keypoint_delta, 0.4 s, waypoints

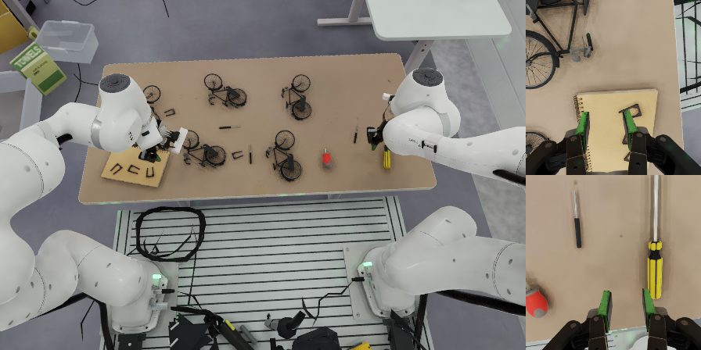R 386 952 530, 0 100 0, 99 0 -13, 34. L -341 938 501, 0 100 -1, -23 -1 -97, 37. Camera 1028, 0 91 41, 100 0 0

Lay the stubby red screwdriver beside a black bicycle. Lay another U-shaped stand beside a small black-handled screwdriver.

R539514504506500502497499501 L392511481494500508508499494
